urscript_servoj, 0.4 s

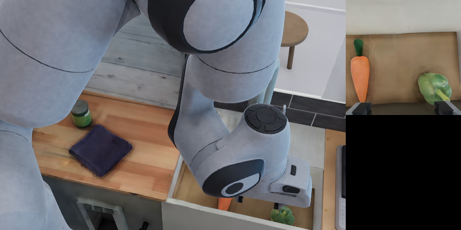R joints -51 36 -4 -145 -3 187 -5, 246 -361 129, 3 -11 -99, -3 -99 11, 67. Camera -229 -294 949, 62 16 -77, 25 -97 0
servoj([-0.8873, 0.6302, -0.0773, -2.5340, -0.0556, 3.2676, -0.0834])
rq_move(37)

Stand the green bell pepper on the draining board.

servoj([-0.7370, 0.6551, -0.2006, -2.5346, -0.0313, 3.3444, -0.0784])
rq_move(30)
